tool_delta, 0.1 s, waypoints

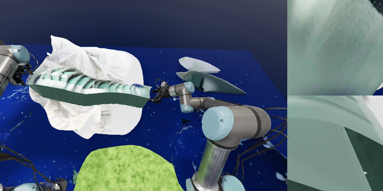R 110 882 611, -75 64 18, 30 9 95, 87. L -674 698 575, 5 100 -1, -3 -1 -100, 87. Camera 996, 5 82 57, 100 -6 0

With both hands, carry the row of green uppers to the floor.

R504499507499499499500 L508501507501501501500
